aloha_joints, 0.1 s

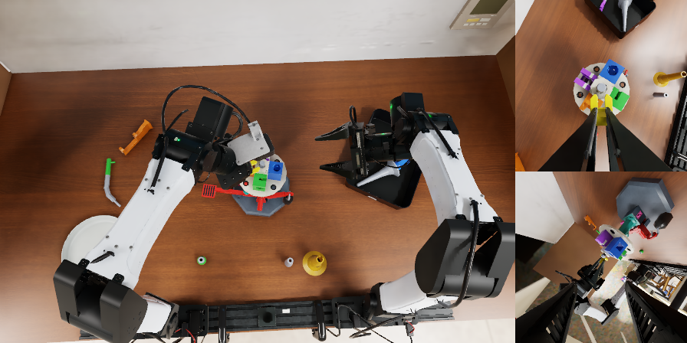R joints -6 98 79 -68 -67 50, 330 -128 236, 12 92 -38, -76 -17 -63, 64. L joints -24 92 82 -56 20 39, 317 41 205, 19 -48 -86, -93 -36 0, 12. Camera 30 31 903, 37 -2 -93, -5 -100 0
[-0.421, 1.604, 1.431, -0.978, 0.346, 0.688, 0.13, -0.111, 1.718, 1.370, -1.182, -1.174, 0.871, 0.68]

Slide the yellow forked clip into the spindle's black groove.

[-0.423, 1.609, 1.428, -0.974, 0.351, 0.698, 0.00, -0.111, 1.718, 1.370, -1.182, -1.174, 0.871, 0.68]
